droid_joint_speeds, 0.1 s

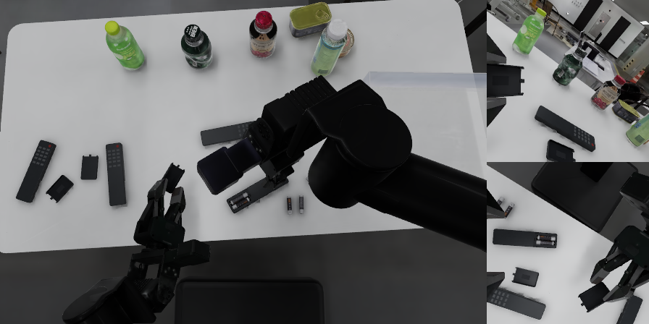R joints -68 -30 80 -100 6 34 82, 422 -16 227, -14 19 -97, 83 56 -1, 56. L joints 5 44 -49 -116 -4 34 36, 395 169 109, 95 -8 -32, -30 -61 -74, 37. Camera 304 1 853, 20 2 -98, 1 -100 -2

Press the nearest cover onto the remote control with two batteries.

[0.03, 0.27, -0.03, -0.26, 0.14, 0.48, 0.07, 0.48, -0.54, 0.41, -0.88, 0.01, -1.46, 0.36, -0.35, 0.80]
